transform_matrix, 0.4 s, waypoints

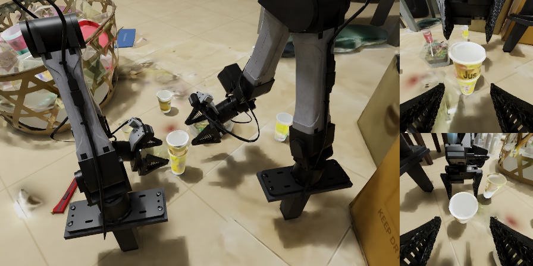R 227 14 154, -4 86 -50, 100 5 0, 87. L 213 111 101, 12 -93 -36, -99 -14 0, 81. Camera -331 102 679, 71 -14 -69, -20 -98 0
right matrix: -0.030 0.999 -0.042 0.227 0.501 0.051 0.864 0.014 0.865 0.005 -0.502 0.154; gripper: 0.087
left matrix: 0.052 -0.991 0.125 0.213 -0.353 -0.135 -0.926 0.111 0.934 0.004 -0.357 0.101; gripper: 0.081

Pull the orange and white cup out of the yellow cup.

right matrix: -0.032 0.999 -0.041 0.221 0.503 0.052 0.863 0.046 0.864 0.007 -0.504 0.128; gripper: 0.085
left matrix: 0.031 -0.991 0.131 0.214 -0.269 -0.134 -0.954 0.092 0.963 -0.006 -0.270 0.088
